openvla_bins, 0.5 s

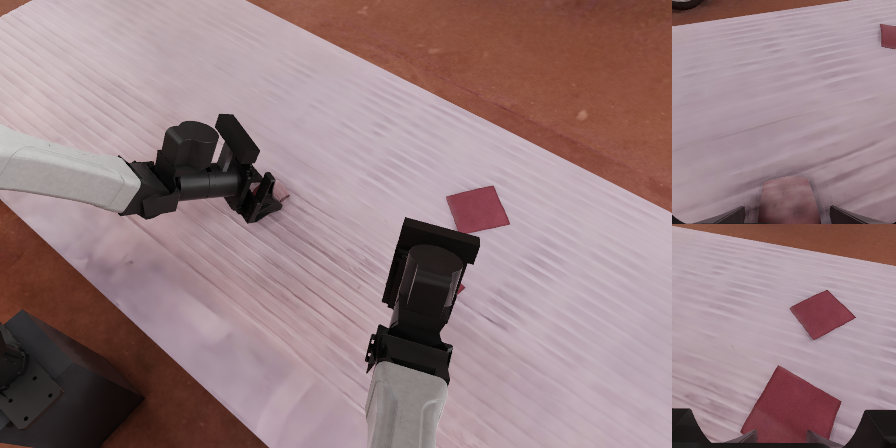R 127 93 676, 26 -38 89, 95 27 -17, 43. L -131 -57 833, 71 -13 69, 55 71 -43, 74. Camera 698, 0 -52 -86

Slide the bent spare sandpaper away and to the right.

128 136 162 128 128 128 149 128 128 128 128 128 128 255
